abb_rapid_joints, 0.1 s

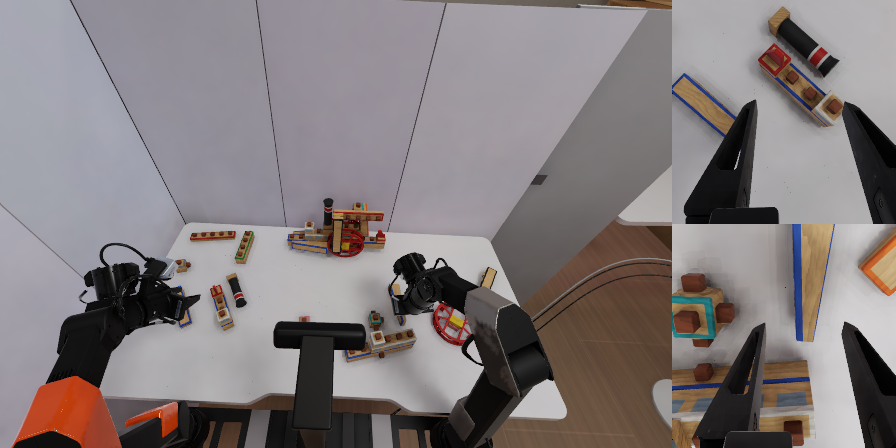R joints 22 98 -67 42 -3 13, 285 -227 64, 24 5 -97, 15 -99 -1, 46. L joints 20 67 -57 37 -26 27, 243 338 185, 69 -20 -70, -27 -96 0, 52. Camera -100 -13 808, 70 -1 -72, 3 -100 4
T_ROB_R: MoveAbsJ [21.7,98.0,-67.0,42.4,-2.9,13.0], vmax, fine, tool0;
T_ROB_R: g_MoveTo 46.1;
T_ROB_L: MoveAbsJ [20.3,66.6,-56.8,37.4,-25.7,26.5], vmax, fine, tool0;
T_ROB_L: g_MoveTo 52.4;

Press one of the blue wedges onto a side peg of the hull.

T_ROB_R: MoveAbsJ [21.4,98.5,-66.0,41.1,-3.1,13.6], vmax, fine, tool0;
T_ROB_R: g_MoveTo 45.2;
T_ROB_L: g_MoveTo 53.9;
